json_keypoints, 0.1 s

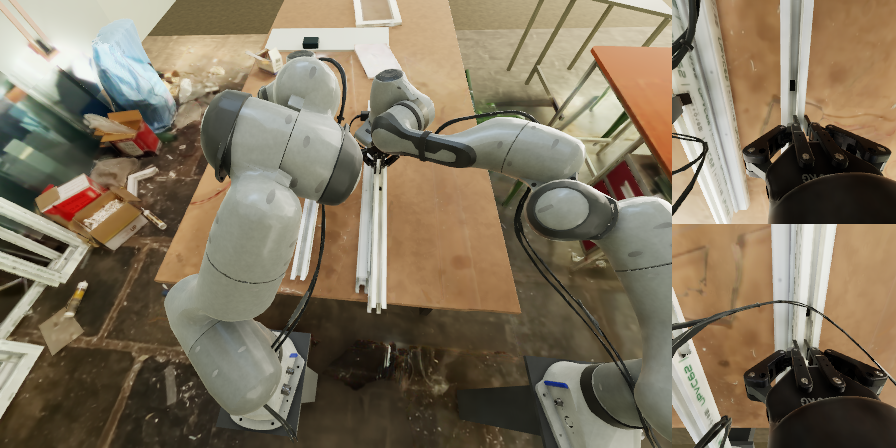R 621 121 94, 0 0 -100, 1 -100 0, 13. L 651 343 124, -1 0 -100, -1 100 0, 13. Camera -64 162 838, 52 9 -85, 10 -99 -4
{"right": {"points": [620.8, 120.4, 214.5, 620.5, 136.9, 94.5, 620.8, 104.3, 94.5]}, "left": {"points": [652.4, 343.0, 244.5, 651.1, 359.7, 124.5, 651.5, 327.0, 124.4]}}

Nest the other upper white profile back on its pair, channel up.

{"right": {"points": [620.0, 122.5, 217.5, 619.7, 132.7, 97.6, 619.9, 112.7, 97.5]}, "left": {"points": [652.6, 342.9, 244.3, 651.4, 353.3, 124.3, 651.6, 333.3, 124.3]}}
